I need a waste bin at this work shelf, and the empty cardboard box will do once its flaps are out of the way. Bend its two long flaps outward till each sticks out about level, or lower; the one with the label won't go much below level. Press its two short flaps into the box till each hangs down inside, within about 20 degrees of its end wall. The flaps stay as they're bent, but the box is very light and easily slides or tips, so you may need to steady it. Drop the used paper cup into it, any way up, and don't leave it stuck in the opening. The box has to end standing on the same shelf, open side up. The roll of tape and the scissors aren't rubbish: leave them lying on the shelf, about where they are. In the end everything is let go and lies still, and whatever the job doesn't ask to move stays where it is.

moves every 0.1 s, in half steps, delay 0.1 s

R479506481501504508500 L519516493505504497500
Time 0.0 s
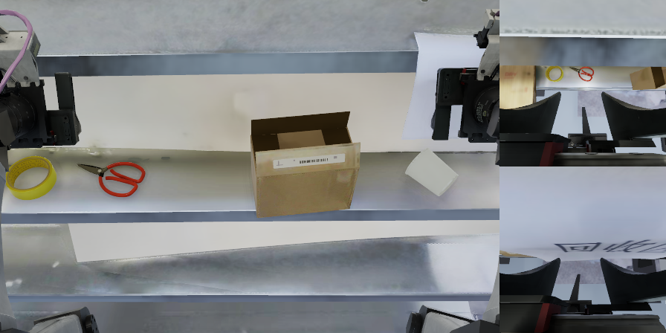C552 R579641385500556583600498501087 L418639382500557582600497502087

R457514461500510516500 L538532488509510495500
R436516452500514524500 L558542491513516492500
R432510453503522531500 L567538498518518491500
R447510464501524531500 L561532501514516488500
R451520476497528534500 L562538503510516487500
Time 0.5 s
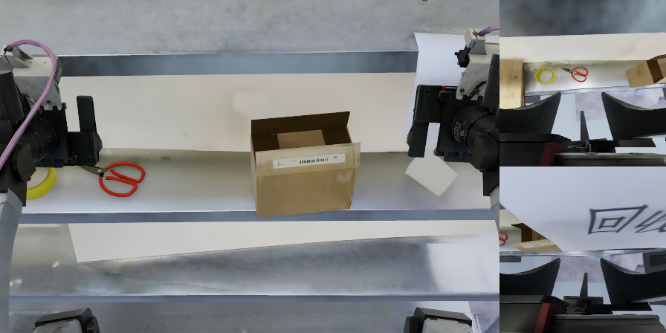C552 R568644377496556583600508500087 L426648381508552585600495494087

R450522484495530536500 L566540508512518486500
R455524491495528534500 L560536507510516487500
R456522497495532534500 L558540505508516485500
R451524501497532534500 L563540510510516485500
R455520503497530532500 L558536505510516485500
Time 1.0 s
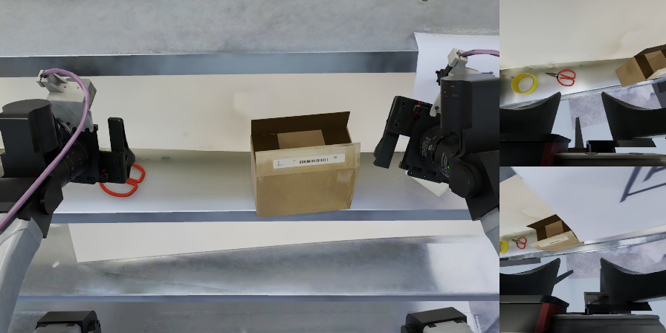C552 R555650374493560580596526490087 L437659383521545587598489482087

R454520507499532532500 L560540507508516485500
R450518511499534532500 L561542511508516485500
R450520511498532530500 L561544509506516487500
R445524514495534532500 L564546516502516486500
R439524517497536536500 L567542524502518484500
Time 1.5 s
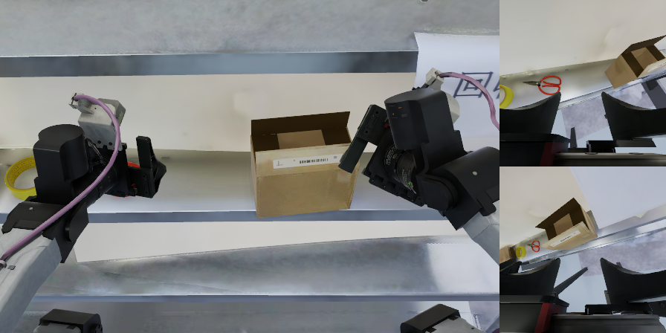C552 R543657373491562578589540478087 L449668386534536587594484470087

R449520517499534532500 L558536521500514488500
R450520521497534532500 L559524525498516488500
R446518524497534532500 L567502536500518486500
R446516524498530530500 L565494540502518486500
R450518539496530530500 L570482545504518484500
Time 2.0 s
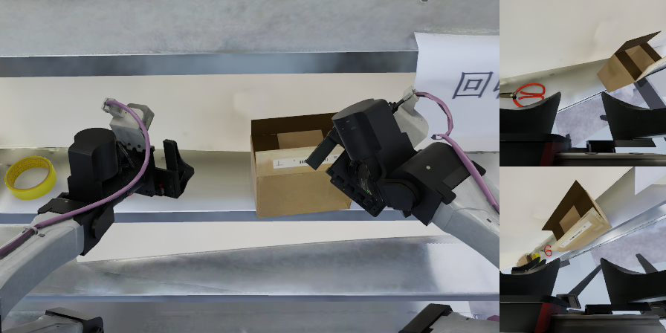C552 R530663375491565575576553463087 L459678393544535582590477462087

R457516554494530529500 L573458551511518483500
R461510557494528529500 L573454551511518483500
R474496539499520522500 L552462532508514487500
R486482540501516522500 L543464527506512487500
R493476544503514523500 L541460524508512487500
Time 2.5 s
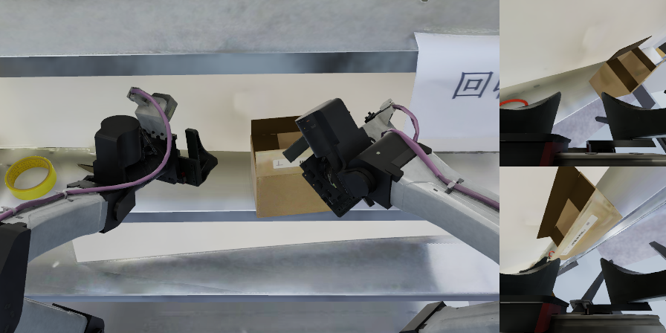C552 R522671382494570571565557449087 L469679400553532579585472455087

R495480546501512522500 L544460529510512489500
R492482539501508520500 L541462524510512489500
R491480533501506518500 L537464522509510491500
R489478531502506516500 L534464519507510491500
R490478529502506514500 L532464519507510491500
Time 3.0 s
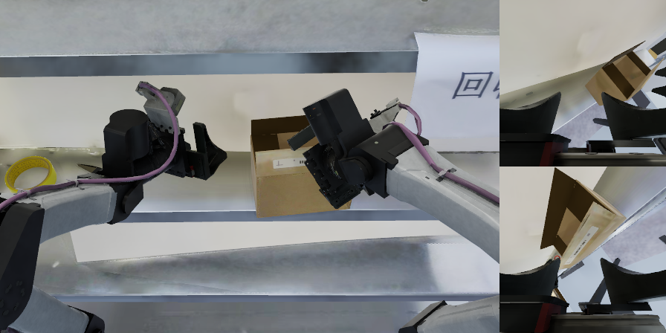C552 R523673387494572569557559443087 L474678403557530577582469451087

R489476531504506515500 L530462519509508491500
R491476533504506515500 L532462519509508491500
R494474529506506513500 L528464516509508491500
R490472523506504513500 L524464514509508493500
R491468519506502511500 L519466511507506495500
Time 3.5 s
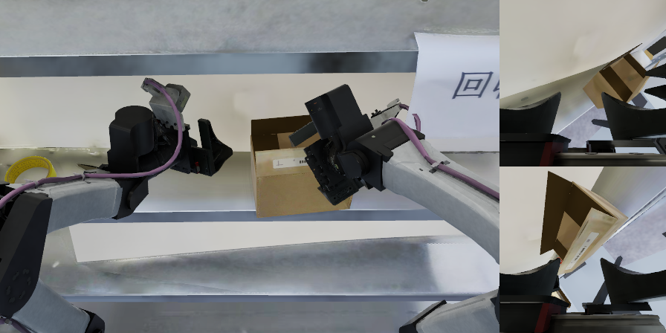C552 R523675390494573568553560440087 L476678405559528576580468449087

R491470517507502509500 L519464511509506495500
R491468517507502509500 L517466511507506495500
R491470517507504509500 L517470509507506495500
R491468517507504509500 L517470509507506495500
R493468519507504507500 L517470509507504495500
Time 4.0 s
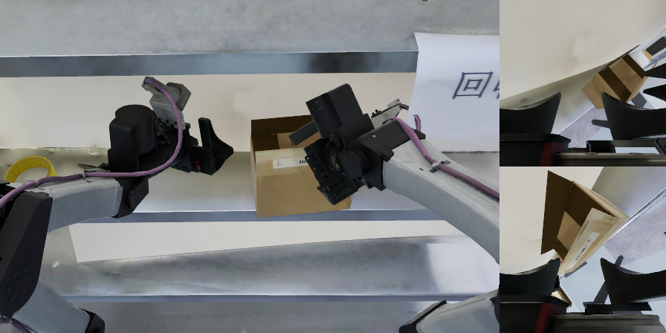C552 R523675390493573568553560440087 L477677405560528575580468449087

R491468517507502507500 L515470508507504495500
R493470517507502507500 L515470510507504495500
R493470517507502507500 L515470510507504495500
R494472515507502507500 L515470510507504495500
R494472515507502507500 L515470510507504495500
R494472515507502507500 L515470510507504495500
R494472515507502507500 L513474508507504497500
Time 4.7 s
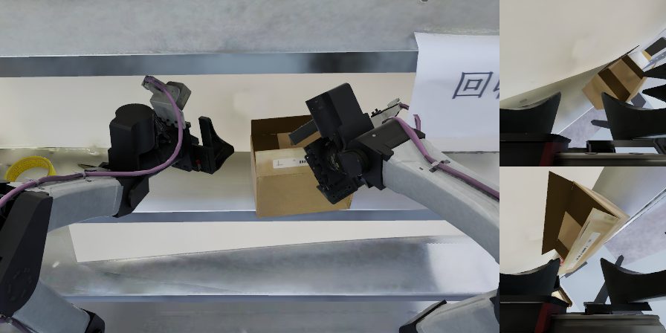C552 R523675390493573568552561440087 L477676406560527575579467449087

R494472515507502507500 L510484503504504499500
R494474515507502507500 L506492501
R495480509505502505500 L504496501
R497492504 L504496501
R499494504 L502496500
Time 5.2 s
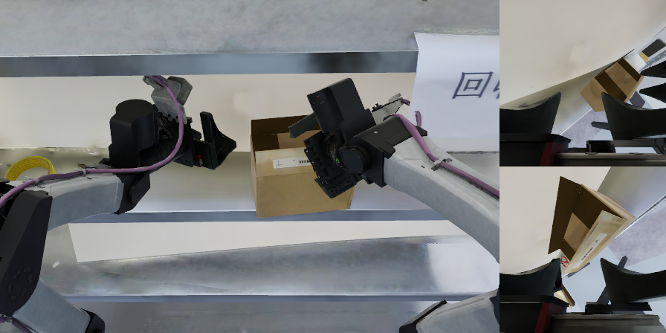C552 R522672392491571570550564442087 L478674407561525575578467447087

R500494502 L502496500
R500494502 L502496502
R500494502 L502496502
R500494502 L502496502
R500494502
R500496502
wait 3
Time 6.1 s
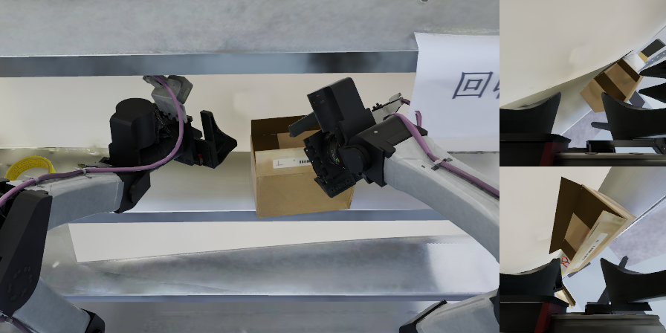C552 R522672392491571570550564442087 L478673407562524575578467446087

hold
R499500504 L523500508
R499502506 L546498515
R499506506 L561496521
R499510506 L559496527
R499514506 L533526523500492500500
R501516504 L510560516500490500500
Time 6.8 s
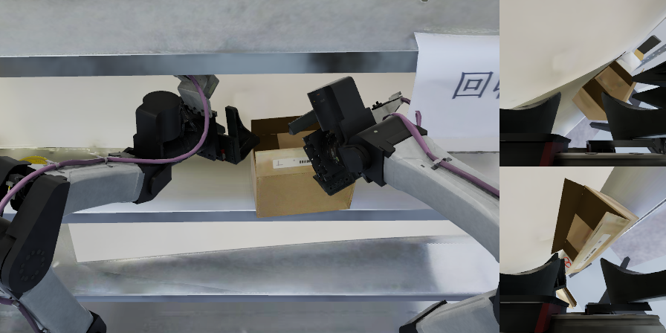C552 R522671393491570571549565442087 L490673409566524571575468442087

R502516502 L493560509498490500500
R502534498 L486586496491492503500
R500552498 L487598492491492503500
R503562492493500495500 L485596490491494505500
R511570469487500492500 L484578487487494506500
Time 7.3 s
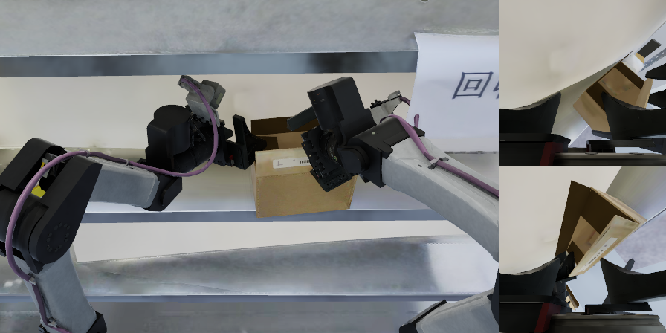C552 R521672396490567574547568444087 L493680412566517574574468441087

R511562455489500494500 L480572483484494510500
R520546434496494489500 L480572483484494512500
R529524417502486484500 L480572483486494512500
R533512412505482479500 L478572483486494514500
R550540425507476467500 L478572483486494514500
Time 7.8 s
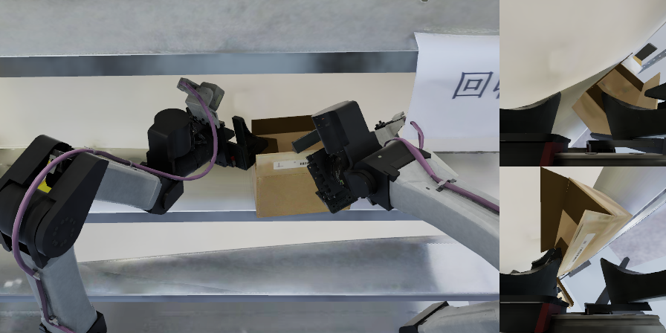C552 R524676387489568572550567445087 L493680413566515574574466441087

R560564440512474459500 L478572483486494514500
R567590460515472454500 L478572483486494514500
R571602474518470450500 L478572483486494514500
R557588482509478457500 L478572483486494514500
R551576485509478455500 L478572483486494514500
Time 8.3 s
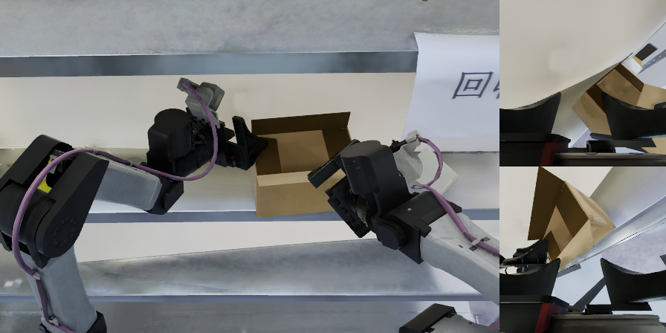C552 R532683380488558581566565463087 L493680413566515574574466442087

R547566495514476458500 L480570483486496514500
R554532494515478456500 L480570483486496514500
R555502486511478455500 L480570483486496514500
R548470487511478457500 L480570483486496514500
R544450492514476460500 L480570483486496514500
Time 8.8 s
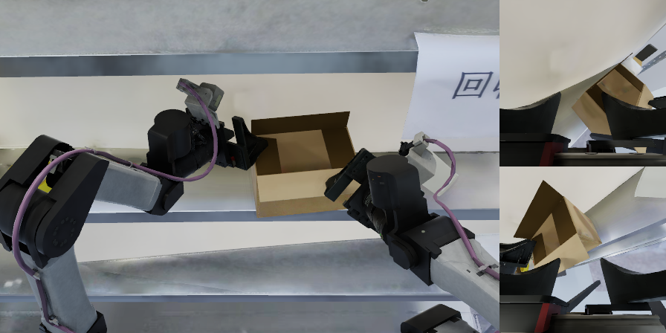C552 R542684382491549587581554478087 L493680413565515574574466442087

R538434502518474462500 L480570483486496514500
R530438502517476466500 L480570483486496514500
R516456513516474462500 L480570483486496514500
R509472524517474456500 L480570483486496514500
R501488549518474450500 L480570483486496514500
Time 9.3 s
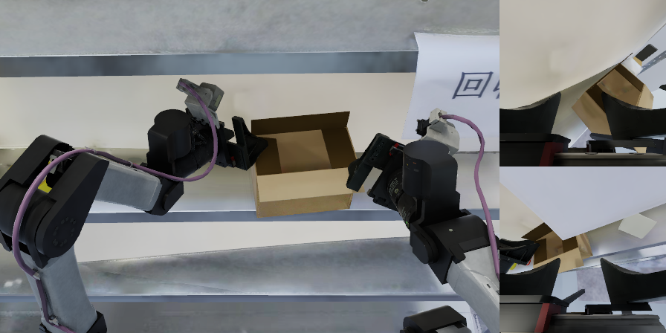C552 R551671384492538592592539492087 L493680413565515574574466442087

R496498566518476448500 L480570483486496514500
R495524574507478451500 L480570483486496514500
R495540572501482454500 L480570483486496514500
R494544566498484459500 L480570483486496514500
R492530568491486466500 L480570483486496514500
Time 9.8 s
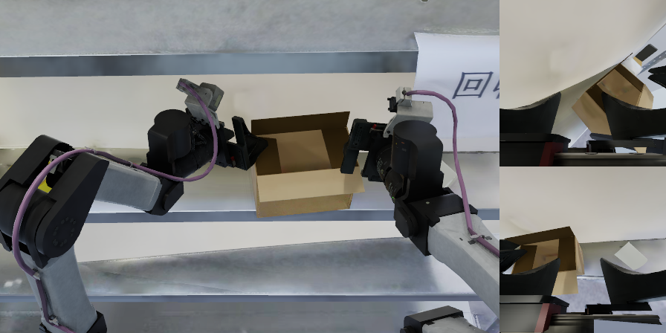C552 R550672399491531595599513505087 L493680413565515574574466442087

R494514564488488474500 L480570483486496514500
R493500562487490480500 L480568483486496514500
R494504538490490486500 L480570483486496514500
R495522519487492490500 L480568483486496514500
R497534508485494494500 L480570483486496514500
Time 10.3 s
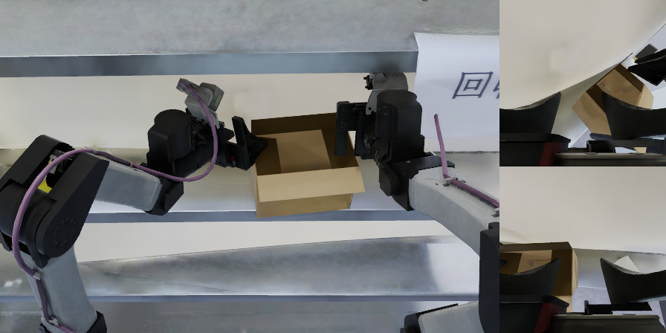C552 R549675412492539592600501509087 L493680413565515574574466442087

R495538505483494493500 L480570483486496514500
R495530503486494496500 L480570483486496514500
R496526501488494496500 L480568483486496514500
R494528497486496496500 L480570483486496514500
R495530495486496496500 L480570483486496514500
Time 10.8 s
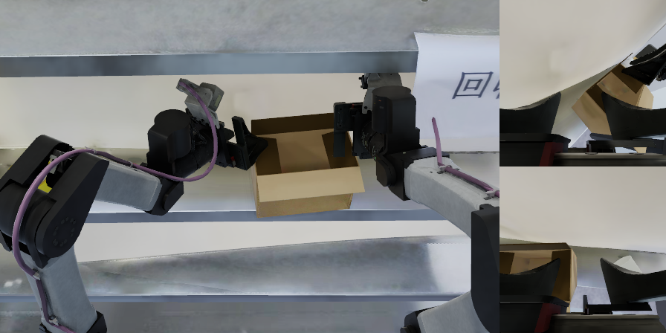C552 R549679413492546589600500510087 L493680413565515574574466442087

R495532495486496496500 L480568483486496514500
R495532495486496496500 L480570483486496514500
R495526495488496496500 L480568483486496514500
R495518493490496499500 L480570483486496514500
R495514493494496499500 L480568483486496514500
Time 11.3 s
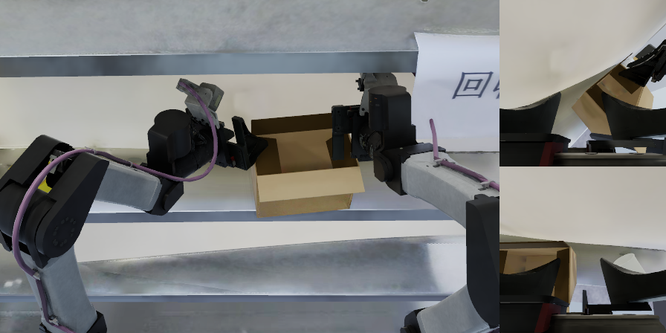C552 R549682413492551586600499510087 L493680413565515574574466442087

R495512495496496499500 L480568483486496514500
R495512495496496499500 L480570483486496514500
R495512495494496499500 L480568483486496514500
R495512495494496499500 L480570483486496514500
R495512495496496499500 L480568483486496514500
R495512495496496499500 L480570483486496514500
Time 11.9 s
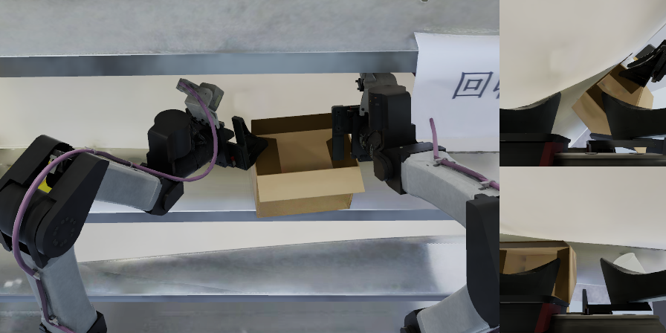C552 R549682413492551585600499510087 L493680413565515574574466442087

R495512495496496499500 L480568483486496514500
R495512495496496499500 L480570483486496514500
R495512495496496499500 L480568483486496514500
R495512495496496499500 L480568483486496514500
R495512495496496499500 L480568483486496514500
R495512495496496499500 L480568483486496514500
R497510495 L480570483486496514500
R497508495 L480570483486496514500
R499508496 L480568483486496514500
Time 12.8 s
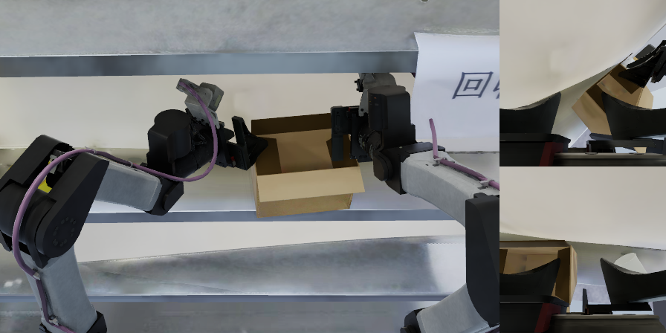C552 R548683413491552585599499511087 L493680413565515574574466442087

R499508496 L480568483486496514500
R499508496 L480570483486496514500
R499508496 L480568483486496514500
R499508496 L480570483486496514500
R499508496 L480568483486496514500
R499506496 L480570483486496514500
R499506496 L480568483486496514500
R500506498 L480568483486496514500
R500506498 L480570483486496514500
R493506495498500498460 L480568483486496514500
R487504494498500498460 L480568483488496514500
R487504494498500498460 L480568483488496514500
R485504494498502498460 L480570483486496514500
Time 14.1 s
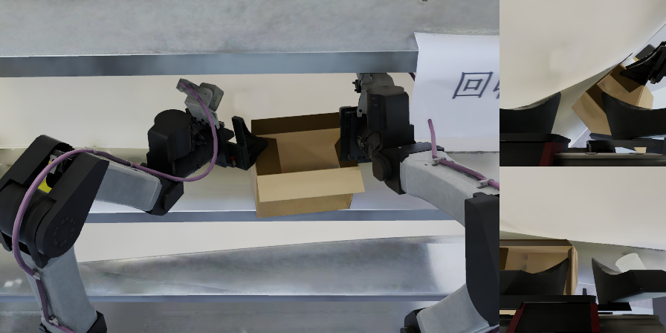C552 R547683413490553584599499512046 L493680413565515574574466442087

R485502494500504498460 L481540481486496514500
R488502496500506498477 L479510481486496514500
R500500498500508498500 L479478479488486510500
R506502499500508498500 L483446481497476506500
R512502500500510498500 L488428488504472501500
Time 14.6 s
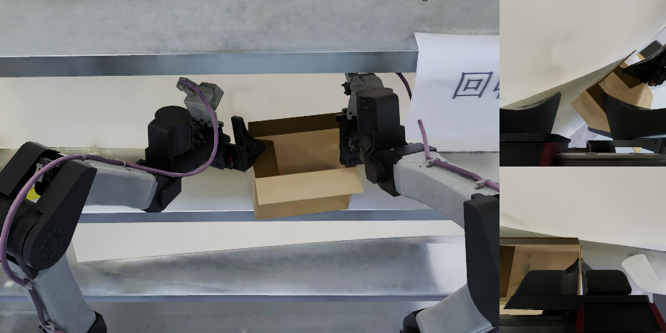C552 R543684412487553584599500516004 L491681410562525575578465448087

R512502500500510498497 L502424500508462499500
R510502500500510498497 L512426512510454498500
R510502500500508498497 L516440525512446502500
R508502499500508498497 L505454537512442504500
R508502499500508498497 L489470559507438505500
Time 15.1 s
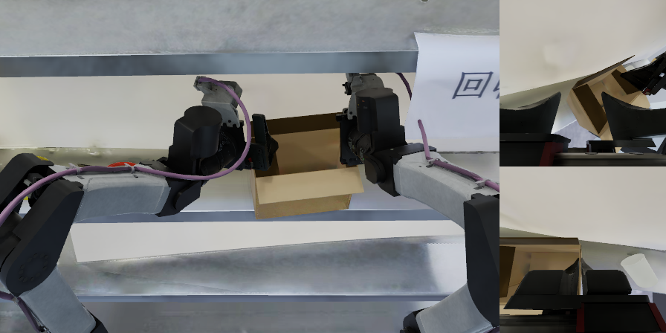C552 R543684412488553584599500515004 L498675407546528584588471462087

R508502499500508498497 L475486571503438509500
R508502499500506498497 L469492570503442509500
R508502499500506498497 L470492562503448507500
R506502499500506498497 L465510543497452510500
R504502499 L459534530490454515500
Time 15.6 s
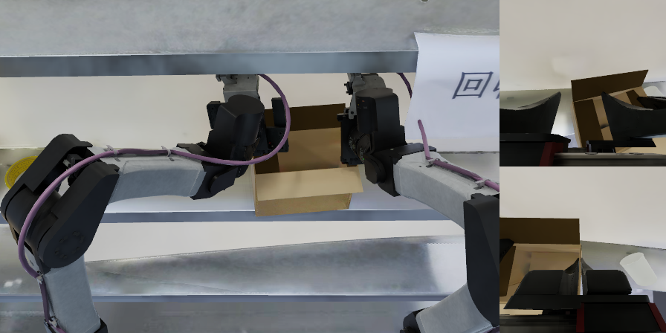C552 R544684412490553584599500512004 L500676416519532593597479488087

L453556515485460516500
L457566504484468514500
L460554496486478512500
L463546490488486512500
L465514480497488510500
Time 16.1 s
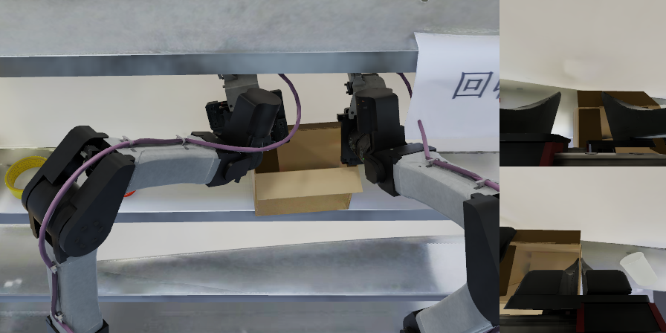C552 R544684412490553584599500512004 L497679420501537593598481507087

L464486472503488507500
L462474468505488505500
L468474443501492506500
L477480422497494506500
L485482415497496506500
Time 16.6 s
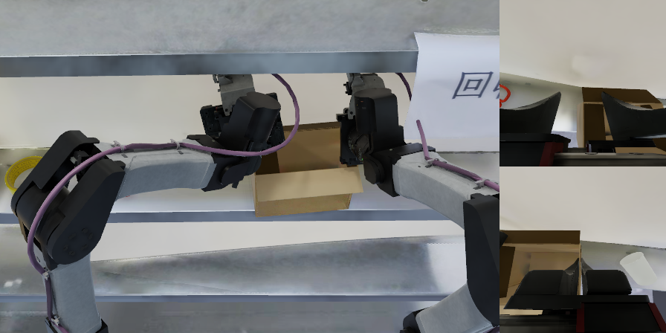C552 R544684412491553584599499512004 L494677415496537593598483511087

L487522435485500506500
L485554463473498504500
L484536487482496497500
L492524499487496492500
L489520506491496491500
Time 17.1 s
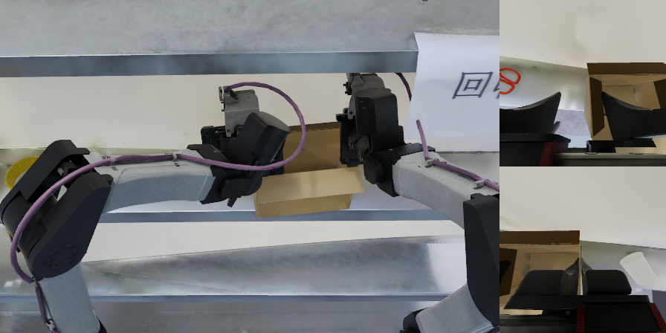C552 R544684412491553584599499512004 L493684403495549587599493509087

L469510505493494493500
L451502503497494493500
L433500500498494498500
L421496498500494500500
L446488498
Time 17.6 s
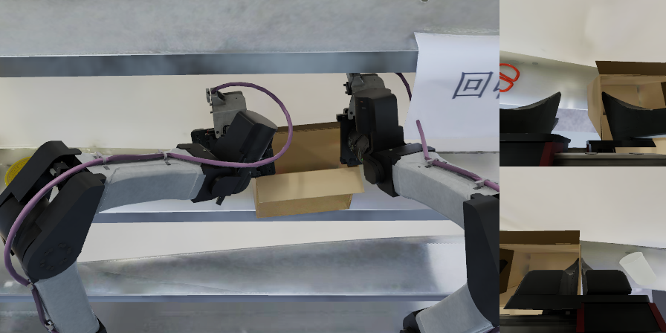C552 R544684412491553585599499511004 L488686404496553585599490511087

L466486499
L469484501
L469484501504494503500
L497476504506494501500
L527466508508494501500
L529464510508492501500
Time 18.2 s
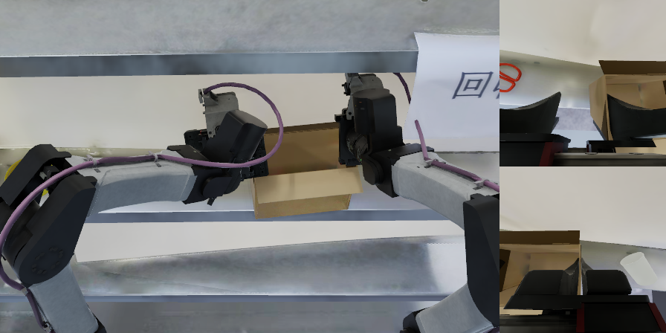C552 R543684412490553585599499512004 L486686403498554584599490510088

L526440512523492493500
L513420508536490487500
L501412492547492483500
L483422467547494485500
L455434447536500491500
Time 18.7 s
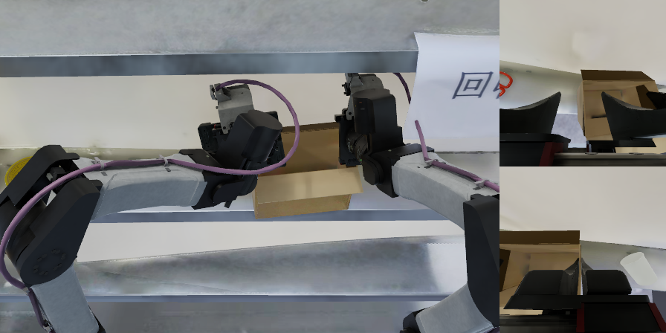C552 R543684412490553585599499512004 L494677403502539592598480506088

L440442440524504500500
L441446447518506501500
L450456456512508502500
L459474461505508505500
L465488466501510506500
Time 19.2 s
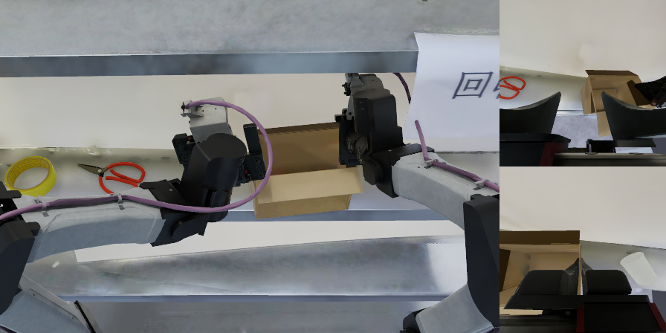C552 R543684412490553585599499512004 L486669393507526596598478499088

L472496470499510504500
L478496474500510502500
L479494479500508502500
L479494481498508502500
L478494483500506502500
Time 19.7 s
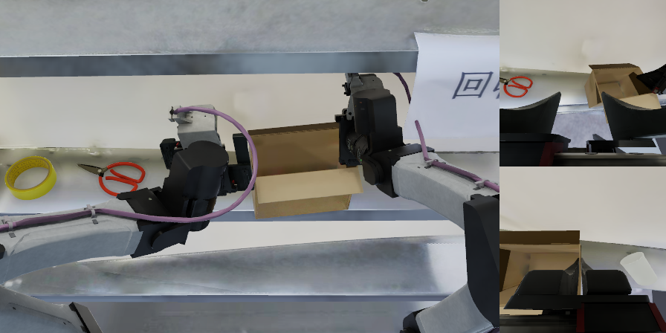C552 R543684412490553585599499512004 L482669388512528595598482493088

L480494483500506500500
L480496485
L483496489
L487496494
L487498494
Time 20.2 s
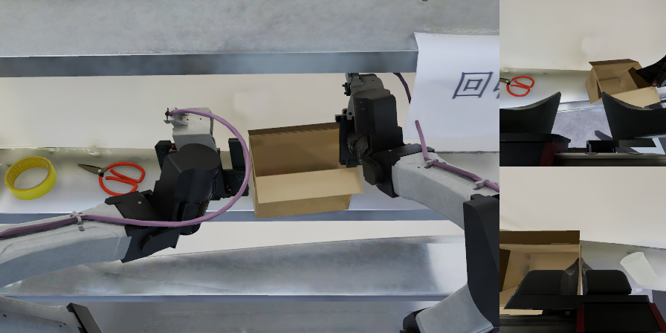C552 R543684412491553585599499512004 L481668386515529595598483490088

L486498496
L486496496
L486496496
L486496496
L486496496
L486496496
L486496496
L490494499
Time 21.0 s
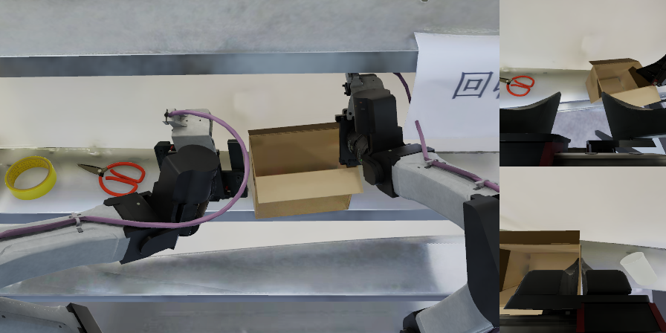C552 R543684412491553585599499512004 L480669386515529595598483489088

L492498501
L494500501
L496502499
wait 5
R500492500500500500540
R500486500500500500540
R496470501508504511540
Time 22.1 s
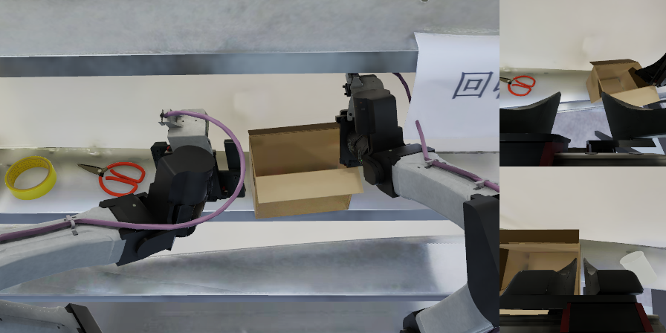C552 R544685411491554584599498512027 L479668385515528595598482490088

R491450503519508521540
R490442500524510526540
R490438499528512529522
R492442497526512526506
R493448493524512526500
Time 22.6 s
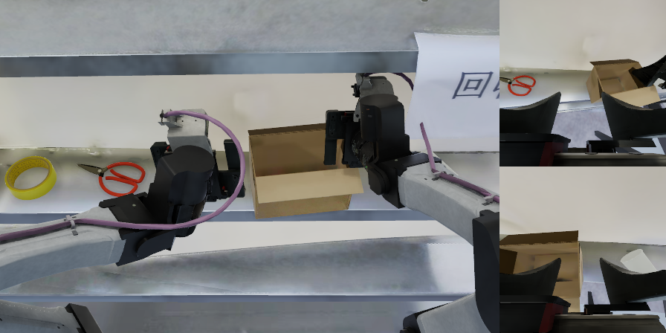C552 R544681409491546588600505508084 L479668385515528595598482490088

R497448479532512529500
R501448466542514533500
R519444452536514528500
R530440448529510521500
R531434458526508516500
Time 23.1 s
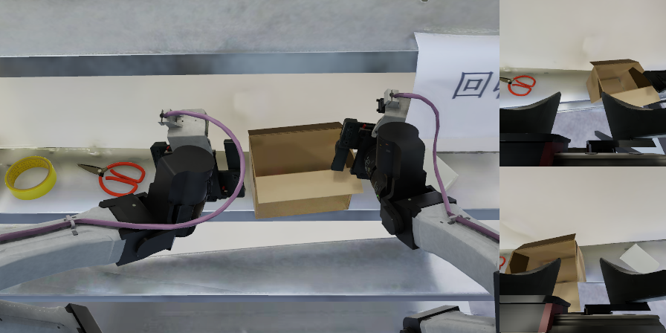C552 R548675402494527596598517502085 L479668385515528595598482490088

R544450466517504509500
R557472470506500501500
R555482472503494496500
R534492465505478495500
R519508454503466492500
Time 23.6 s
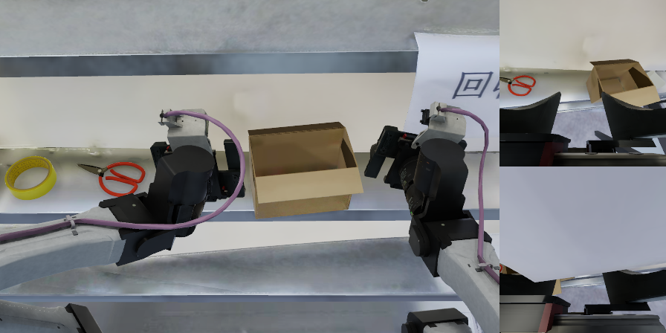C552 R564670394503521598598519493085 L479668385515528595598482490088

R495508465503464494500
R489510476501458494500
R496512483501456492500
R511520481497454491500
R511520483495448491500
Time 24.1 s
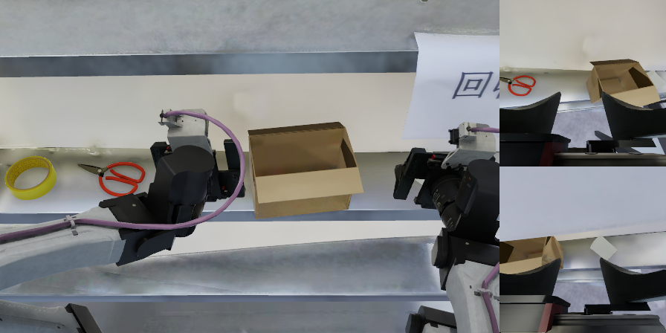C552 R574675388494524597599514502085 L479668385515528595598482490088

R513522484496442489500
R516516486502438488500
R502482498512448488500
R509474507522448485500
R521482509525450484500
